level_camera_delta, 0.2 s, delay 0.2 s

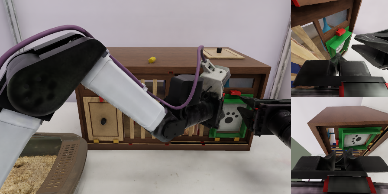R 269 231 480, 2 3 100, 1 100 -3, 26. L 221 277 515, 78 9 62, 63 0 -78, 0. Camera 425, 0 40 92, 100 0 0

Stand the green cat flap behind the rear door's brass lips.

R498492500503499501499 L500500500500500500500
